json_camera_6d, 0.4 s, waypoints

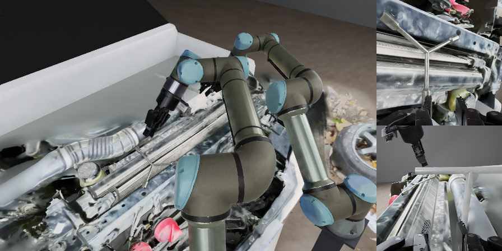R 73 -155 1372, -62 66 -43, -75 -35 56, 34. L -143 26 1072, -51 84 18, -35 -1 -94, 32. Camera 993, 0 -78 -63
{"right": {"position": [0.073, -0.155, 1.372], "rotation": [-0.215, -0.666, -0.714, -0.752, -0.354, 0.556], "gripper": 0.034}, "left": {"position": [-0.143, 0.026, 1.072], "rotation": [0.785, 0.544, -0.296, -0.347, -0.010, -0.938], "gripper": 0.032}}

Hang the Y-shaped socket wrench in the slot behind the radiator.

{"right": {"position": [0.073, -0.155, 1.372], "rotation": [-0.215, -0.667, -0.714, -0.752, -0.353, 0.556], "gripper": 0.034}, "left": {"position": [-0.150, 0.021, 1.103], "rotation": [0.794, 0.531, -0.295, -0.317, -0.053, -0.947], "gripper": 0.032}}
